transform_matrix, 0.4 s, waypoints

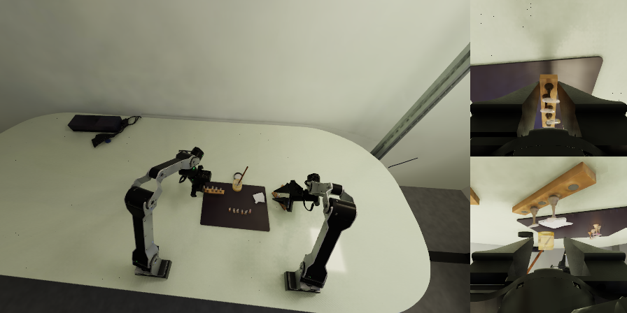R 354 -206 53, 19 83 -53, -97 23 1, 42. L 352 153 57, -2 -26 -96, 100 -1 -1, 21. Camera -104 -19 905, 63 3 -78, 8 -100 3
right matrix: -0.133 -0.972 0.192 0.354 -0.509 0.233 0.829 -0.206 -0.851 0.012 -0.526 0.053; gripper: 0.042
left matrix: 0.009 1.000 -0.015 0.352 0.965 -0.013 -0.263 0.153 -0.263 -0.013 -0.965 0.057; gripper: 0.021

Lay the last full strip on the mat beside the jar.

right matrix: -0.037 -0.997 0.062 0.337 -0.517 0.072 0.853 -0.098 -0.855 -0.001 -0.519 0.043; gripper: 0.044
left matrix: 0.063 0.998 -0.017 0.337 0.963 -0.065 -0.262 0.046 -0.263 0.000 -0.965 0.050; gripper: 0.000
